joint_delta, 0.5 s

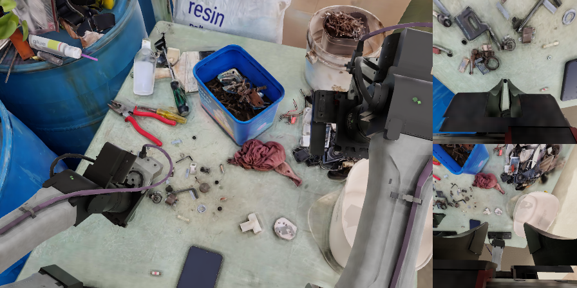R joints -11 86 110 -87 -5 -10, 278 -275 297, 46 0 -89, 1 -100 1, 87. L joints -23 69 37 -38 3 7, 197 141 42, 29 -19 -94, -51 -86 1, 9. Camera -25 -88 815, 49 5 -87, 11 -99 0

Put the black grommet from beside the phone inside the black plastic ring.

L577592607477525578493
